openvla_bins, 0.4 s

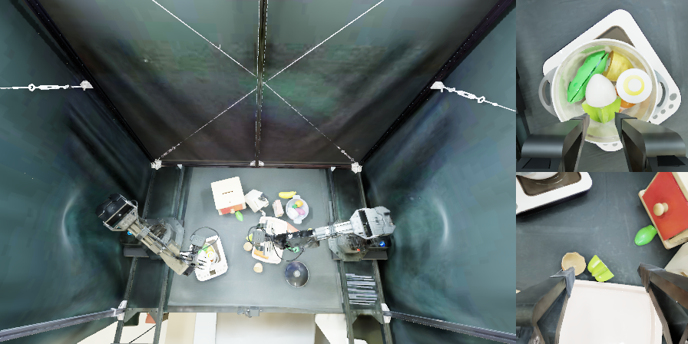R -12 298 1096, -69 11 71, 11 -96 26, 62. L -268 403 1076, 5 22 97, 96 24 -11, 25. Camera 1261, 2 -43 -90

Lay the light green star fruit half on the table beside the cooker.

128 128 128 128 128 128 255 128 131 136 128 128 128 102
